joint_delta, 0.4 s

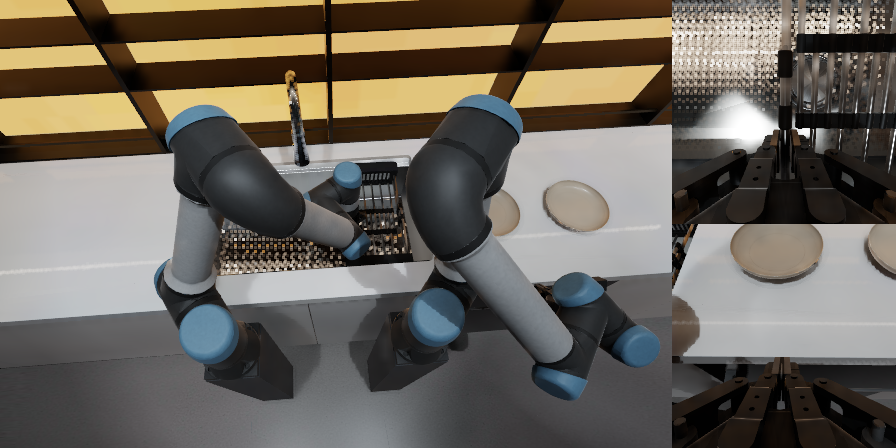R joints -310 -105 141 -98 -61 -137, 72 -563 120, 64 1 -77, 1 -100 0, 1. L joints -237 -62 123 -150 -90 -56, 380 -85 -36, 0 1 -100, -2 -100 -1, 8. Camera -197 -16 1027, 48 -3 -87, -7 -100 0

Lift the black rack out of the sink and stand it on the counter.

R500500500500500500499 L512488517494500507492
